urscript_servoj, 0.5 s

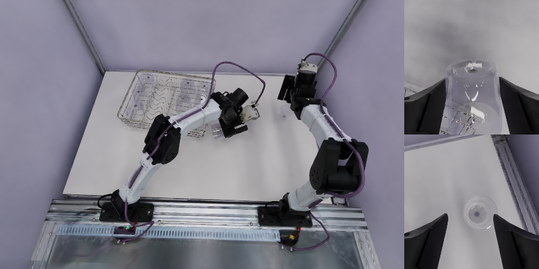R joints -3 92 68 -8 13 6, 464 -355 189, 83 -25 -50, -28 -96 2, 68. L joints -48 138 125 -53 4 27, 364 -94 64, 22 -35 -91, -96 -27 -13, 70. Camera -150 14 889, 50 1 -87, 3 -100 1
servoj([-0.0438, 1.6006, 1.1945, -0.1351, 0.2236, 0.1004]) # right
rq_move(61) # right
servoj([-0.8393, 2.4108, 2.1873, -0.9315, 0.0668, 0.4749]) # left
rq_move(56) # left

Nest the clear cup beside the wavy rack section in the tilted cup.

servoj([0.0088, 1.5295, 1.0707, 0.0196, 0.2240, -0.0013]) # right
rq_move(0) # right
servoj([-0.7496, 2.1037, 2.1443, -0.8380, 0.3058, 0.3522]) # left
rq_move(112) # left
